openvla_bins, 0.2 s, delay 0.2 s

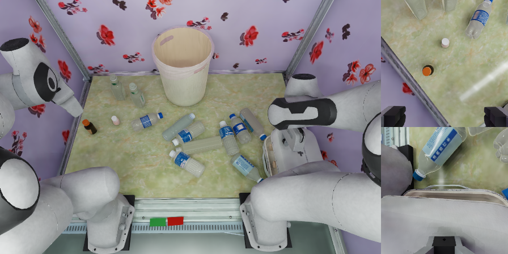R 384 58 859, 7 78 62, -1 -62 78, 0. L -456 -74 796, 0 50 87, 79 53 -31, 76. Camera 938, -2 -48 -87

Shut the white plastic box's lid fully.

126 132 135 127 126 128 0 128 128 128 128 128 128 247
